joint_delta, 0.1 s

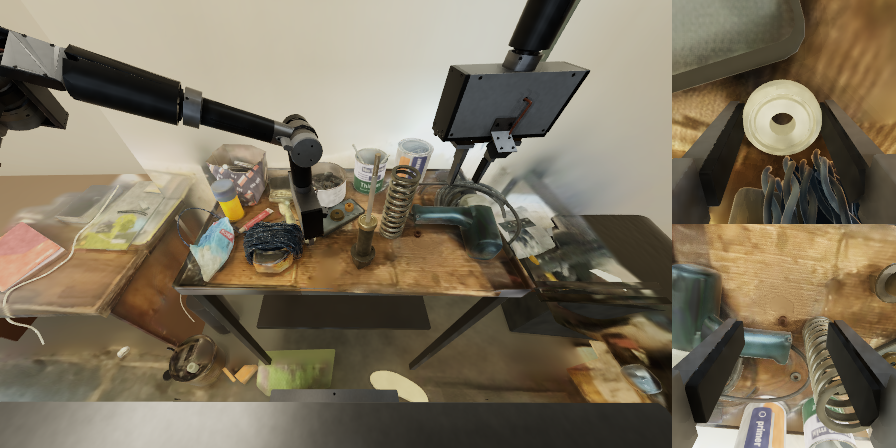R joints 38 67 -10 -84 124 100 -123, 475 -228 257, -1 -1 -100, -8 100 -1, 39. L joints -31 91 32 -88 -126 64 1, 539 69 15, 0 0 -100, -95 -31 0, 35. Torso joints 552. Base. Head 0 48. Camera 144 -2 496, 67 0 -74, 0 -100 0

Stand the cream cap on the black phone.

R500500500500500500500499 L495506490520489519509492 B500500500 E500500
